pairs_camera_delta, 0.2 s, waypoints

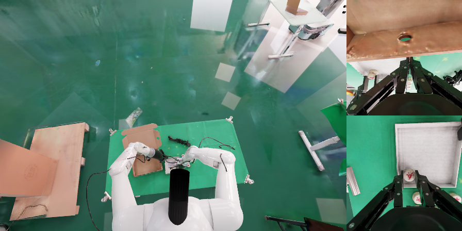R 34 450 1360, -22 51 83, -9 -86 51, 24. L -57 370 1413, 46 38 80, -9 -88 47, 2. Camera 1442, -2 -48 -88

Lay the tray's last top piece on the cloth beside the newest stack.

R: position x=+4 y=-11 z=-15 rotation rx=-0.6 ry=+0.1 rz=-0.1 grip=-4 | L: position x=+0 y=+0 z=+0 grip=-2
